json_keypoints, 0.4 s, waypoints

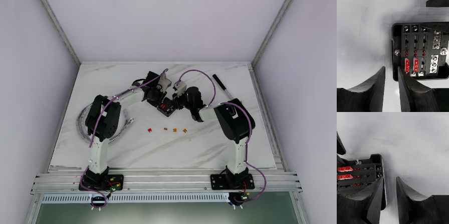R 441 -39 39, 68 62 -38, 67 -74 -1, 22. L 420 50 34, 39 -38 -84, -67 -74 2, 22. Camera -169 5 945, 50 -1 -86, -1 -100 1
{"right": {"points": [359.8, -113.8, 84.6, 427.2, -23.2, 38.9, 455.7, -54.4, 38.7]}, "left": {"points": [373.0, 95.4, 134.4, 406.0, 34.5, 34.3, 433.8, 65.5, 33.2]}}

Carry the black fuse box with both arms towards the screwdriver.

{"right": {"points": [358.0, -111.2, 109.2, 427.0, -19.5, 68.6, 455.4, -50.0, 69.1]}, "left": {"points": [373.8, 94.8, 160.5, 415.1, 30.2, 65.8, 443.2, 61.5, 66.1]}}
